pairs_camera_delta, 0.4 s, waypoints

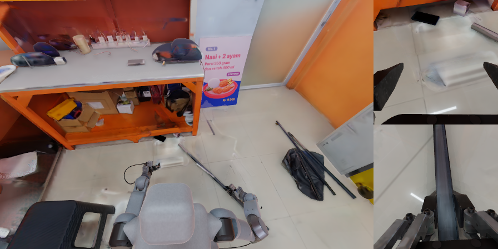R 372 622 1424, -49 5 87, 73 -52 44, 21. L -304 350 1348, 8 -27 96, 100 7 -6, 101. Camera 1510, 2 -63 -78

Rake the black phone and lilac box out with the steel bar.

R: position x=-14 y=-45 z=+34 rotation rx=+0.4 ry=+5.6 rz=+6.6 grip=-21
